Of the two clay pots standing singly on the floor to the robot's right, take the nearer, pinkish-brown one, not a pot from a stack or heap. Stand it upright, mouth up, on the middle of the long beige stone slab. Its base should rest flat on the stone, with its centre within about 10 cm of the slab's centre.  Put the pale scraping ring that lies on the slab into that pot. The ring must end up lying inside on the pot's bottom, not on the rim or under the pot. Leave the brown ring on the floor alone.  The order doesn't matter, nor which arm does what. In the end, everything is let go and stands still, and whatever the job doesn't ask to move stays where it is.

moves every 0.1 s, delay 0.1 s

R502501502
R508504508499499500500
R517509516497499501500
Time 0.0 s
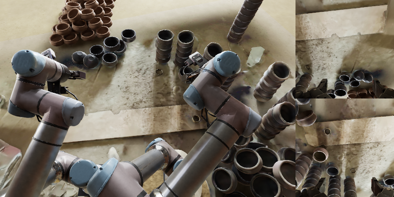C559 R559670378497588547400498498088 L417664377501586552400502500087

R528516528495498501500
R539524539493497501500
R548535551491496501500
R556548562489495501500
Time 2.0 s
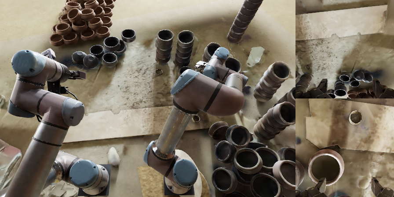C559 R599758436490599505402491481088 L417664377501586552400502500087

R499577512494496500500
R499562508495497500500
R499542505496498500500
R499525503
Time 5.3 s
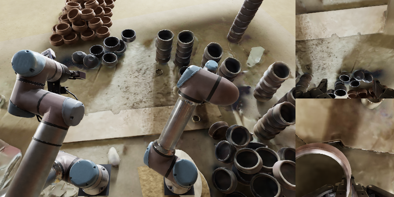C559 R598793440490600498403490477009 L417664377501586552400502500087

R464466497
R455453491
R449444485
R450442482
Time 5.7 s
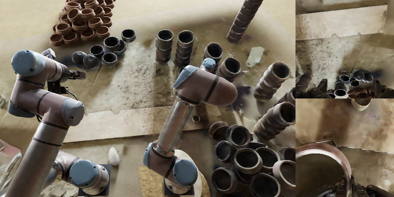C559 R591786439491600498403490477009 L417664377501586552400502500087

R452444480
R464458485
R476472489
R486484494
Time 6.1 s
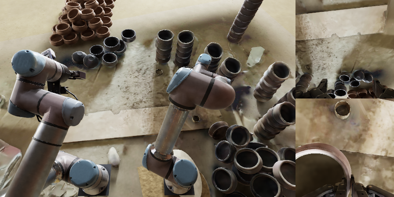C559 R580773435491600498403490477009 L417664377501586552400502500087

R493492496
R496496498
R498498499
hold
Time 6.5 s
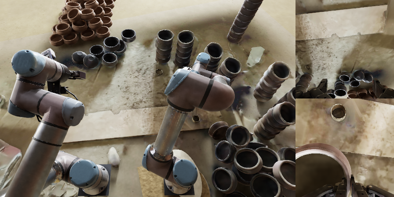C559 R578770434491600498403490477009 L417664377501586552400502500087

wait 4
R487502499
R450505497500500501492
R397510488
R341515472501500503492
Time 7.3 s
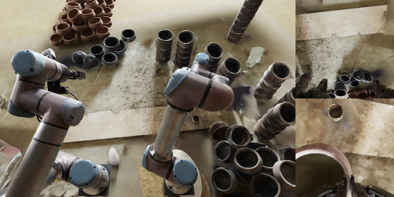C559 R574771433490599498403490478009 L417664377501586552400502500087

R360513473
R394510476
R374512457501500503492
R405509464
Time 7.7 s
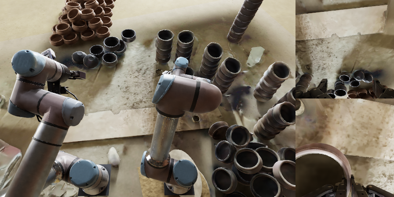C559 R542774427488599498403488478009 L417664377501586552400502500087

R366513436500500503492
R395510446
R372512420499500503492
R405509435
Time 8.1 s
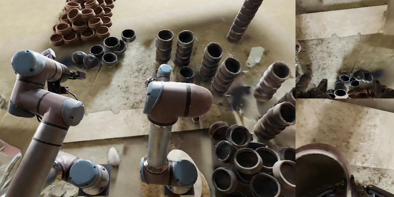C559 R514776414486599498404486478009 L417664377501586552400502500087

R395510416498500503492
R424507434
R424507426
R439506435
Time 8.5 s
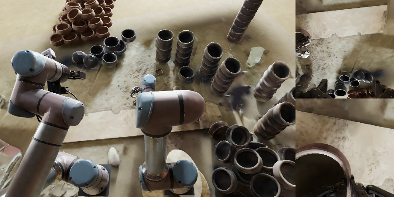C559 R491779396484599497404483478009 L417664377501586552400502500087

R456504451
R473503468
R486502483
R493501492
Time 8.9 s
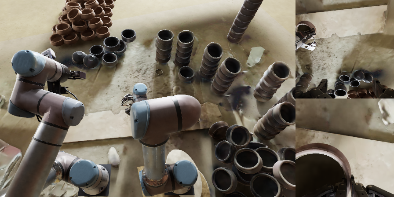C559 R479780383483598496404483478009 L417664377501586552400502500087

R497500497
R498500499
hold
hold
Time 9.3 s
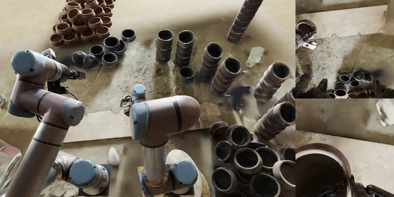C559 R478780381483598496404483478009 L417664377501586552400502500087

hold
R501504501
R501507500
R501513500
R501517500
R501520500
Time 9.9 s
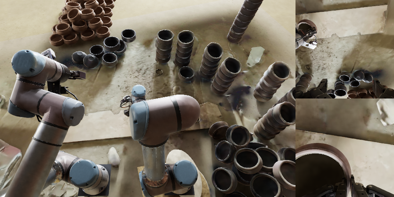C559 R478781381483598497404483478009 L417664377501586552400502500087

R501521500
R501518500
R501514500
R501509500499500501527
